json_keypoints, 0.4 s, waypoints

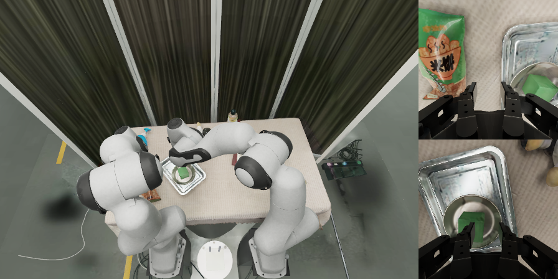R 407 179 113, -3 -4 -100, 47 -88 2, 35. L 341 345 102, -18 -27 -95, 62 -78 11, 35. Camera -158 32 1224, 53 1 -85, 1 -100 -1
{"right": {"points": [411.2, 183.7, 233.2, 394.1, 203.6, 112.9, 420.1, 154.6, 113.8]}, "left": {"points": [362.6, 377.0, 215.1, 358.5, 322.9, 104.5, 324.2, 366.1, 98.6]}}

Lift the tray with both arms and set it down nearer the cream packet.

{"right": {"points": [508.1, 180.8, 209.7, 458.2, 192.7, 97.8, 492.5, 149.1, 91.7]}, "left": {"points": [381.1, 351.0, 173.5, 381.1, 294.0, 64.3, 344.7, 335.6, 56.8]}}
